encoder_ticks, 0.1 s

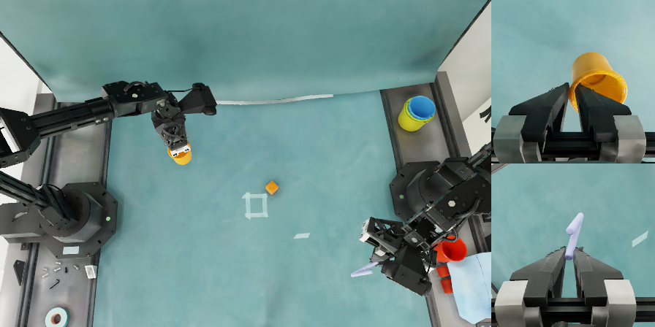R joints 38 -29 51 0 46 -23, -159 -261 147, -23 29 -93, 51 85 14, 6. L joints 34 -1 27 -1 64 13, 175 195 123, -1 -1 -100, -94 -35 2, 5. Camera -240 20 976, 37 0 -93, -6 -100 -2
2479,1718,2629,2051,2573,1783,6,2430,2039,2353,2037,2778,2200,5

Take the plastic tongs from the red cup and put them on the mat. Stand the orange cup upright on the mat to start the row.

2369,1825,2617,2063,2398,1639,0,2488,2101,2313,2030,2748,2266,0
